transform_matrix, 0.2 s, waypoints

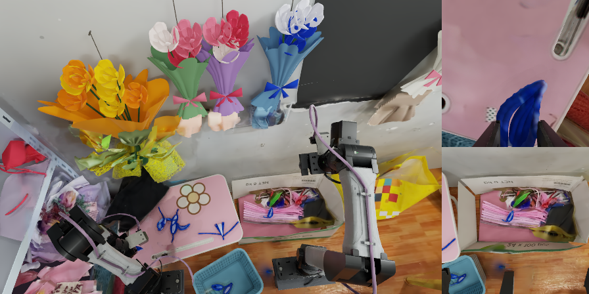R 272 -324 771, 44 -1 -90, -2 -100 0, 90. L 153 407 376, 7 -13 -99, -86 -51 1, 25. Camera -93 12 1455, 57 -3 -82, -10 -99 -3
right matrix: 0.896 -0.024 0.444 0.272 -0.023 -1.000 -0.007 -0.324 0.444 -0.004 -0.896 0.771; gripper: 0.090
left matrix: 0.501 -0.863 0.069 0.153 -0.853 -0.505 -0.131 0.407 0.148 0.007 -0.989 0.376; gripper: 0.025

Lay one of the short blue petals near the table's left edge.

right matrix: 0.896 -0.023 0.443 0.272 -0.023 -1.000 -0.006 -0.324 0.443 -0.005 -0.896 0.771
left matrix: 0.470 -0.879 0.084 0.135 -0.861 -0.477 -0.174 0.425 0.193 0.010 -0.981 0.347; gripper: 0.000
